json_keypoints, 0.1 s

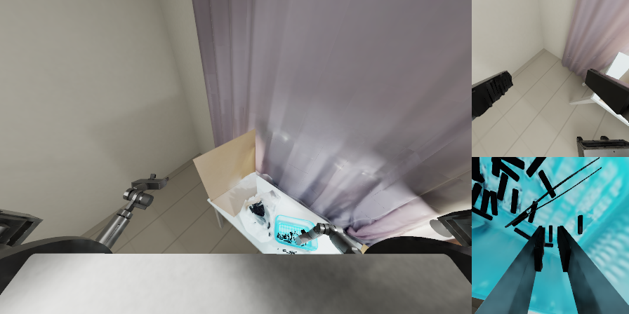R 327 -468 25, 0 0 -100, 31 -95 0, 16. L 635 530 363, 74 0 -67, 0 -100 0, 96. Base. Camera 61 0 1237, 66 1 -75, 0 -100 -1
{"right": {"points": [326.6, -468.5, 144.9, 321.1, -451.2, 24.9, 332.2, -485.0, 24.8]}, "left": {"points": [546.0, 530.0, 443.7, 634.4, 471.8, 362.7, 634.8, 587.6, 362.7]}, "base": [0.0, 0.0, 0.000]}

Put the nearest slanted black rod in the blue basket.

{"right": {"points": [327.8, -469.9, 160.5, 321.8, -451.5, 40.5, 333.9, -488.2, 40.5]}, "left": {"points": [545.9, 530.1, 443.4, 634.2, 471.9, 362.5, 634.7, 587.7, 362.5]}}
